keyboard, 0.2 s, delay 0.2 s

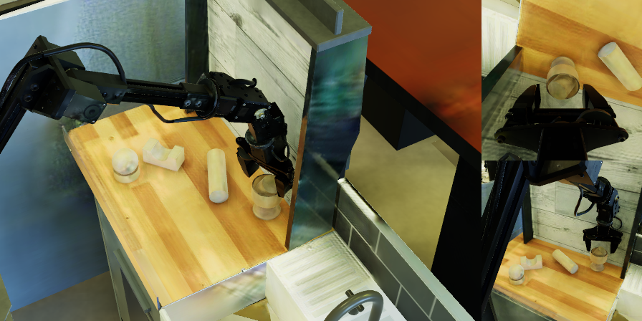R 41 793 745, 15 98 15, -75 1 66, 56. Camera 869, 0 71 70, 100 0 0

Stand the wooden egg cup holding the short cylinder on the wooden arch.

> d1 f6
